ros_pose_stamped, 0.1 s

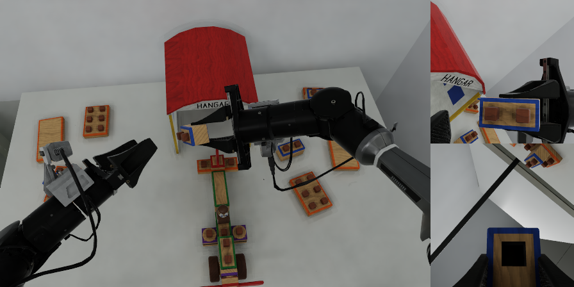R 353 24 265, 20 91 -37, -77 -9 -63, 31. L 312 129 296, 67 -75 -2, -48 -45 76, 81. Camera 31 36 772, 50 -6 -86, -11 -99 0
right_pose: {position: {x: 0.3528, y: 0.0242, z: 0.2645}, orientation: {x: -0.717, y: 0.413, z: 0.171, w: 0.535}}
right_gripper: {position: 0.0313}
left_pose: {position: {x: 0.3125, y: 0.1289, z: 0.2957}, orientation: {x: 0.715, y: 0.006, z: 0.461, w: 0.525}}
left_gripper: {position: 0.0808}

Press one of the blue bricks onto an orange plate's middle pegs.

right_pose: {position: {x: 0.3482, y: 0.0476, z: 0.2794}, orientation: {x: -0.688, y: 0.399, z: 0.236, w: 0.558}}
right_gripper: {position: 0.0000}
left_pose: {position: {x: 0.3124, y: 0.1288, z: 0.2958}, orientation: {x: 0.715, y: 0.006, z: 0.461, w: 0.525}}
left_gripper: {position: 0.0819}
